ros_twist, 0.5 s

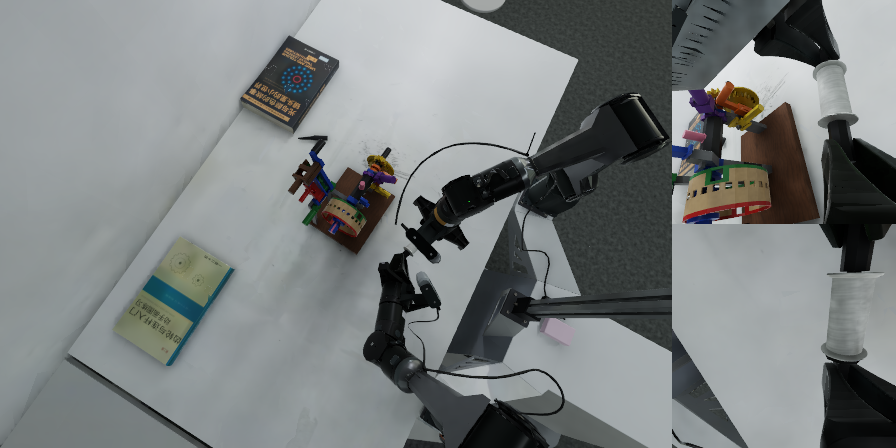R 224 -37 98, 0 1 -100, 95 -31 0, 10. L 252 60 95, 20 -86 -46, -68 22 -70, 14. Camera 321 237 876, 13 -22 -97, -87 -49 0

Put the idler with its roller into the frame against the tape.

right_twist: {linear: {x: -0.001, y: -0.001, z: 0.027}, angular: {x: 0.00, y: 0.00, z: 0.00}}
right_gripper: {position: 0.019}
left_twist: {linear: {x: 0.002, y: -0.001, z: 0.000}, angular: {x: 0.00, y: -0.02, z: -0.01}}
left_gripper: {position: 0.002}
